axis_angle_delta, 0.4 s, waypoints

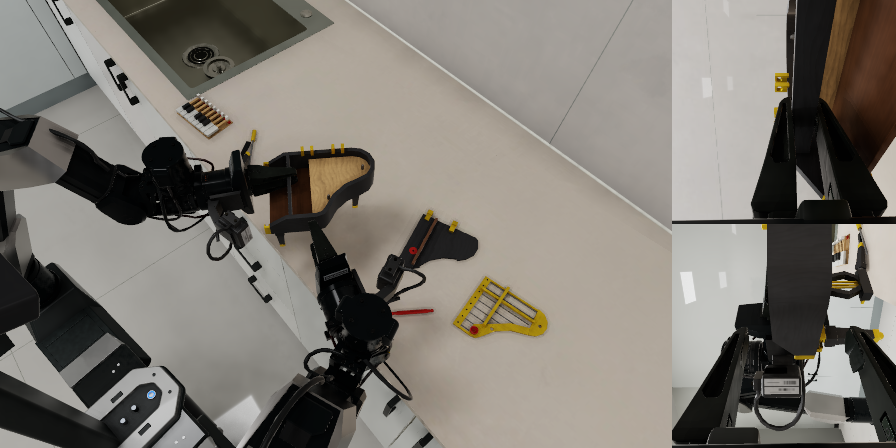R 335 -142 150, 49 87 0, 0 1 -100, 61. L 393 -39 161, 78 -63 0, 0 -1 -100, 14. Camera 96 -385 750, 40 33 -85, 63 -77 -1

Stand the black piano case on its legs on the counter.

right position: 1.4 2.9 -0.3; rotation: 0.21 -0.80 0.57 0.1; gripper: 6.2
left position: 0.0 0.0 0.0; rotation: -0.71 -0.70 -0.08 0.1; gripper: 0.0
